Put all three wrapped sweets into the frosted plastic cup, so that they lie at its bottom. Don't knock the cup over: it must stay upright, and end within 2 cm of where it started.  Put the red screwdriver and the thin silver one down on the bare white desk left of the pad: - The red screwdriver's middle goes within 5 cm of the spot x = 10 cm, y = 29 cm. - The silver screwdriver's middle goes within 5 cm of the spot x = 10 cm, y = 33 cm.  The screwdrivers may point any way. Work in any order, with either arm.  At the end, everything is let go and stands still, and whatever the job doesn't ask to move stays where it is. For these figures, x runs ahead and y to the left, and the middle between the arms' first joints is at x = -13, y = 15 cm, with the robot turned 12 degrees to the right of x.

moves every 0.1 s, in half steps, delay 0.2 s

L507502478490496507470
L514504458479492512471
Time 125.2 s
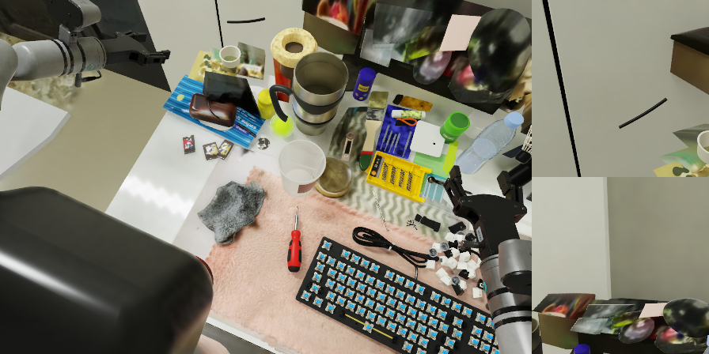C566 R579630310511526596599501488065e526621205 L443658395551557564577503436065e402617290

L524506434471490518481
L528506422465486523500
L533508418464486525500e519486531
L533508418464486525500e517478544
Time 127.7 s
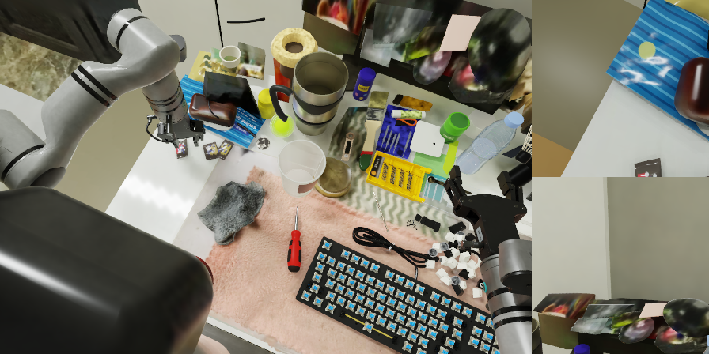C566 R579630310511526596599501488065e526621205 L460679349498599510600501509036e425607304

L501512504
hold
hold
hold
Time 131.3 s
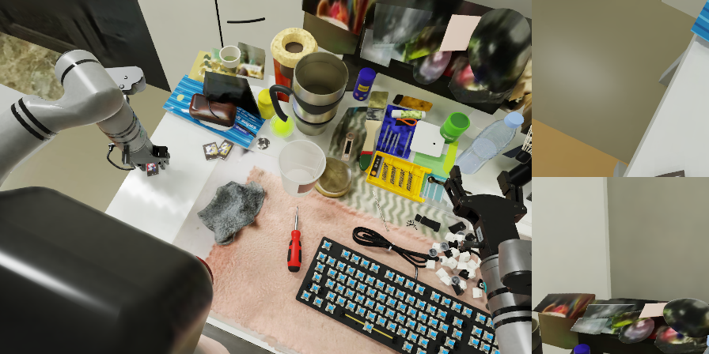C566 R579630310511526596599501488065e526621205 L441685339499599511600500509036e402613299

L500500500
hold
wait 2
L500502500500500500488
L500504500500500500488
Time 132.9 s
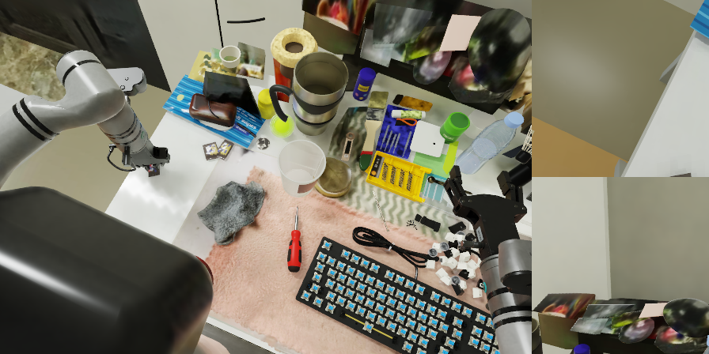C566 R579630310511526596599501488065e526621205 L442684338499599510600501508014e403612299

L601442487500538490490
L601444487500538490490
L603444486500538490490
L600446486499536491490
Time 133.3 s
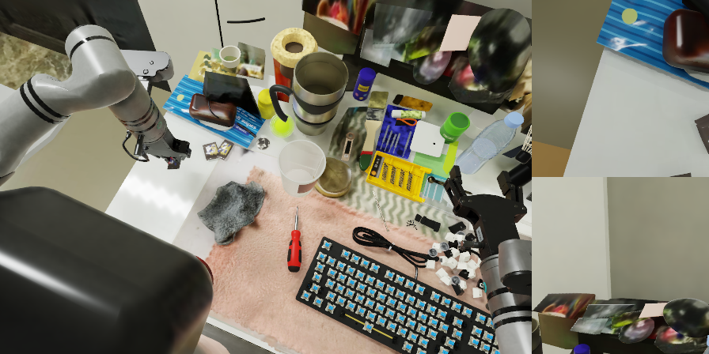C566 R579630310511526596599501488065e526621205 L458672336507599509599495486014e410608305

L603446483499538491490
L604444485500536490490
L607450485500536490490e560448526
L607456485500538490490e562444522
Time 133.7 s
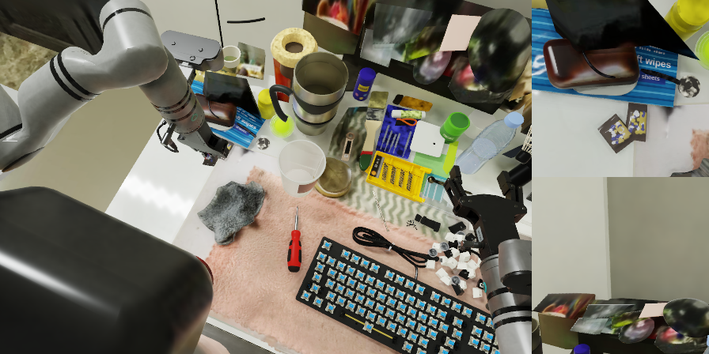C566 R579630310511526596599501488065e526621205 L478661333515599505591489460014e422601311

L611466490502540489490
L613476491502540489490
L613490486500538490490
L613498486500536490490
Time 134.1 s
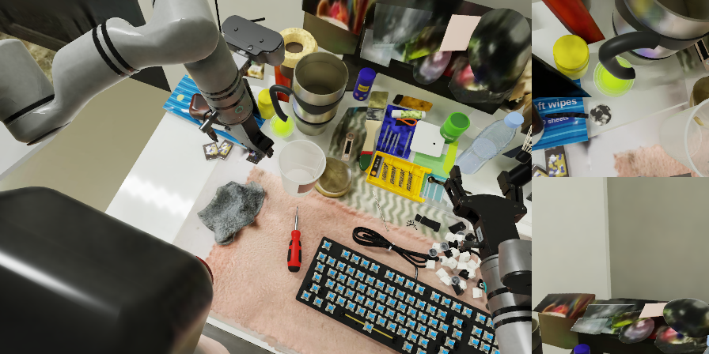C566 R579630310511526596599501488065e526621205 L497655331521598501578483439014e433592315

L578522489500522493490
L546542492499510496490
L517546496
L508532497
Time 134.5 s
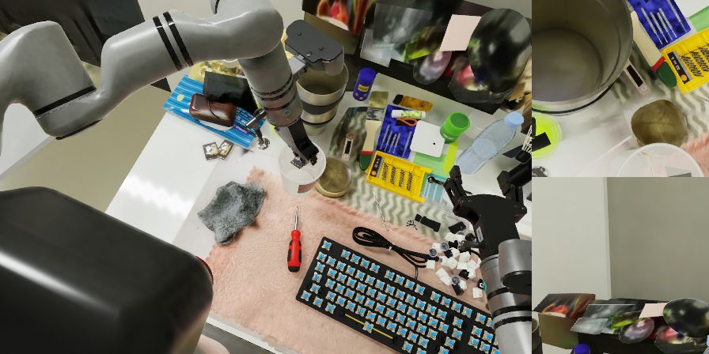C566 R579630310511526596599501488065e526621205 L518658329527596495559479422014e448582311

L503526498
L502528499
L502518499
L500508497
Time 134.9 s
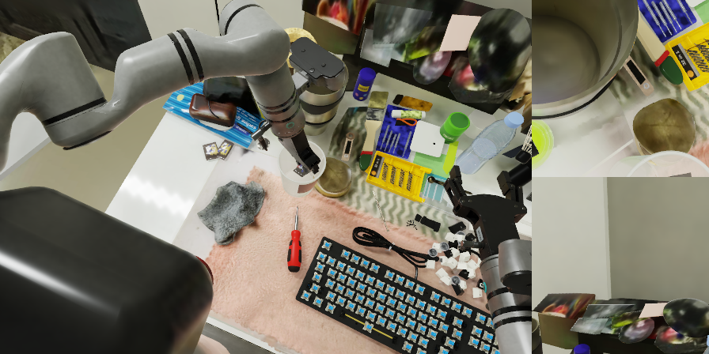C566 R579630310511526596599501488065e526621205 L519665329527596494559478422014e451583308

L504502499502502499514
hold
hold
L498500501500500500493e497492507
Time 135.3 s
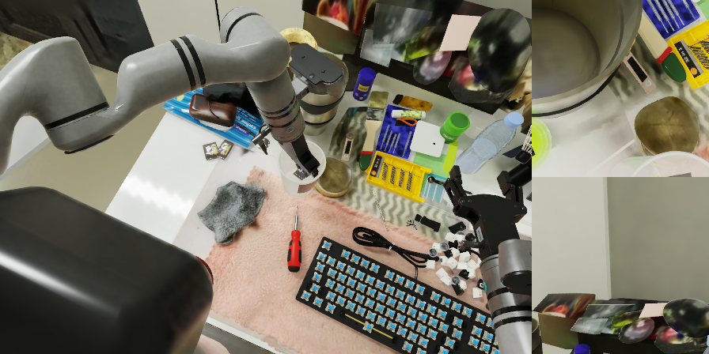C566 R579630310511526596599501488065e526621205 L520667328528596494558478422019e451584308

L498500501500500500491e497492507
L502496503499500498494
L503496500
hold
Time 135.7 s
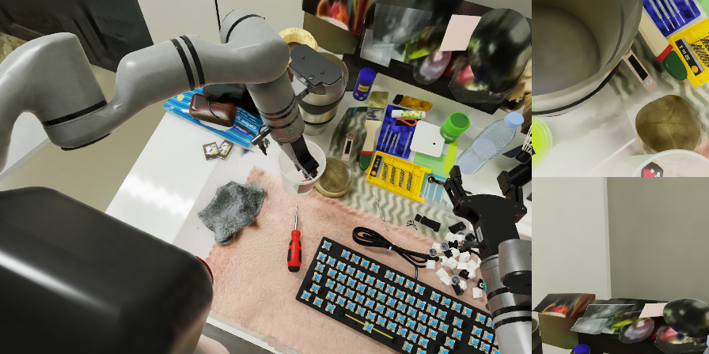C566 R579630310511526596599501488065e526621205 L519667328527596494558479421019e451583308

L503496500
hold
hold
L501472502
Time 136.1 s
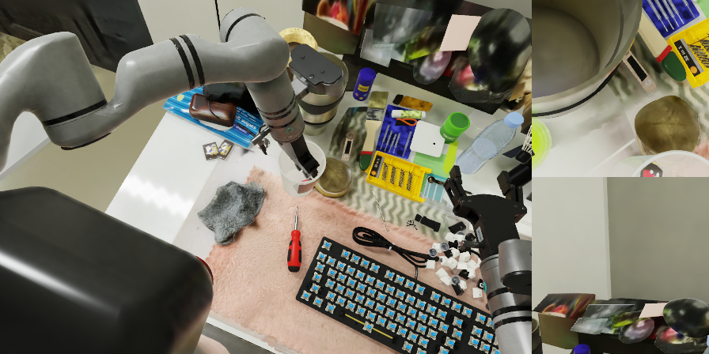C566 R579630310511526596599501488065e526621205 L519667328527596494558478421018e451583309

L501446502
L477430506504500502500
L451426507503500505500
L417460515506498508521
L397492517508496511521
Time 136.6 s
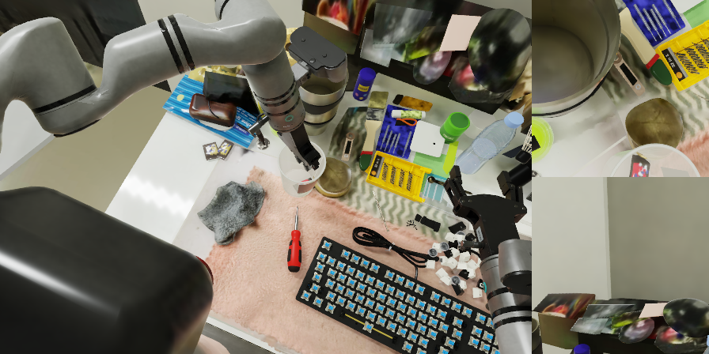C566 R579630310511526596599501488065e526621205 L517656328527596494558479421018e447582312

L391518526506498513514
L396528537506498513500
L409542548506496513500
L423552554506498513500
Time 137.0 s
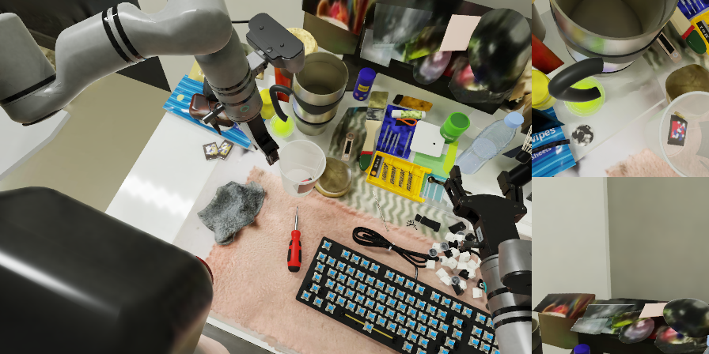C566 R579630310511526596599501488065e526621205 L498654332520598500560488421038e434586317

L434562559507498510500
L441568562506498508500
L459574549503496508500
L478576538503496505500
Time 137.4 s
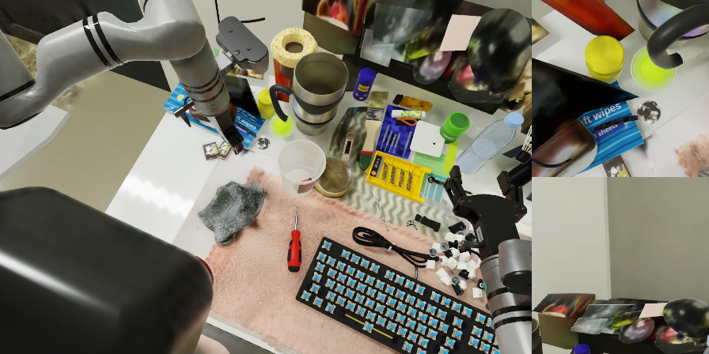C566 R579630310511526596599501488065e526621205 L483666343512599504561496421038e426590318

L498560514
L502542503
L504520499
L502506499
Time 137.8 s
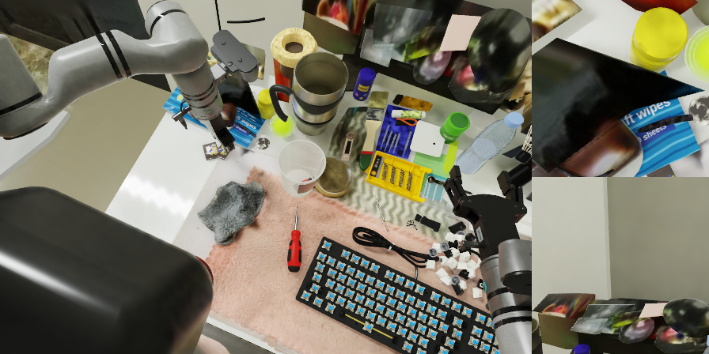C566 R579630310511526596599501488065e526621205 L479679349509599507562500422038e427593317

hold
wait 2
L500508500
L500516500
L500516500
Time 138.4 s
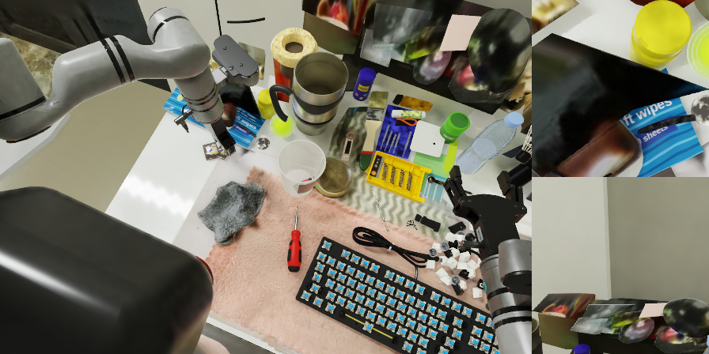C566 R579630310511526596599501488065e526621205 L479681349509599507562500422038e428593316

L499514498
L500514500
L500516500
L500510500
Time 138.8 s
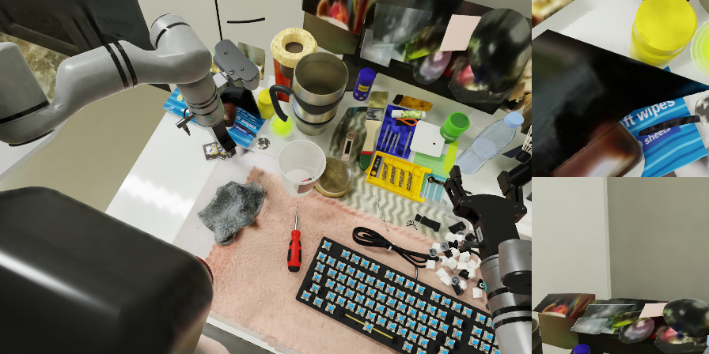C566 R579630310511526596599501488065e526621205 L479684349509599507562500422038e428594315

L502504499500500500488
L502502499501500502488
L500504500501500502465
L502502499500502500471
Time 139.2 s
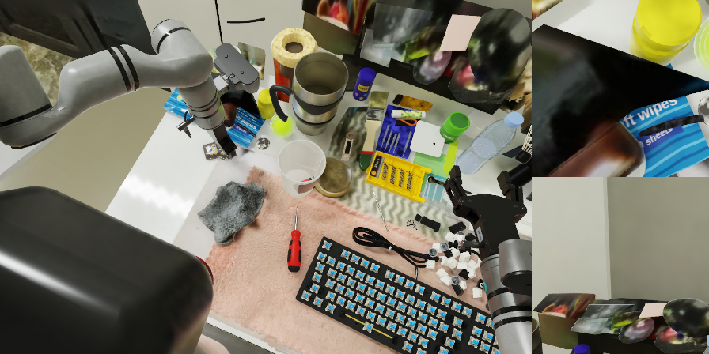C566 R579630310511526596599501488065e526621205 L479686349509599507562500422032e429595315

L500502500500500500478
L500502500500500500479
L500500500500500500479
hold
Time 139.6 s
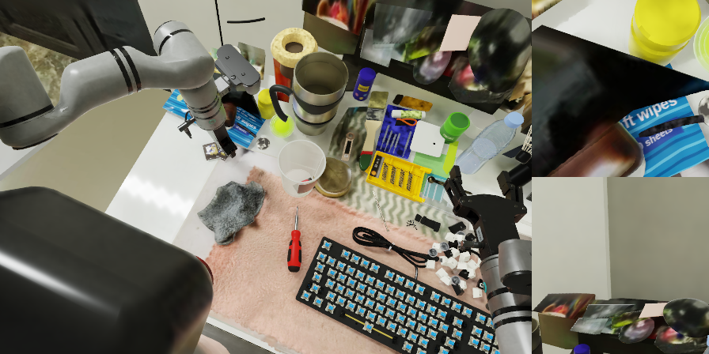C566 R579630310511526596599501488065e526621205 L479686349508599507562500421021e429594315

L500476493
L500450486
L513430474506510501490
L527422462511516502490
L541418454513520501490
L542418456514520502490
